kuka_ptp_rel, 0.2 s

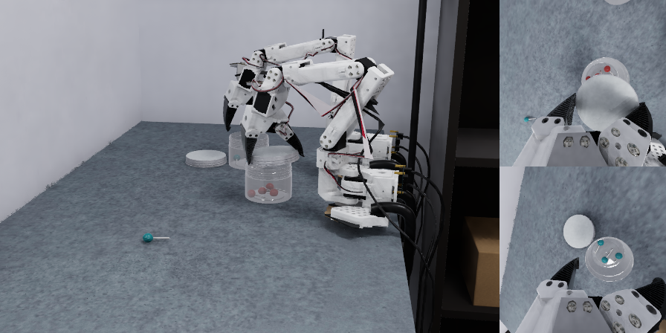R joints 7 -2 18 53 -136, 230 -169 81, 38 -9 -92, -82 -49 -29, 97. L joints 18 -33 44 60 -128, 155 42 79, 30 -15 -94, -86 -47 -20, 87. Camera -4 1124 389, 15 -95 -28, -99 -16 0

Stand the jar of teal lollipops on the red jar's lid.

R: PTP_REL {A1 0.01, A2 -0.07, A3 0.29, A4 -0.16, A5 -0.07}
R: GRIP(98.5)
L: PTP_REL {A1 0.17, A2 1.43, A3 -0.95, A4 0.49, A5 -0.24}
L: GRIP(81.3)
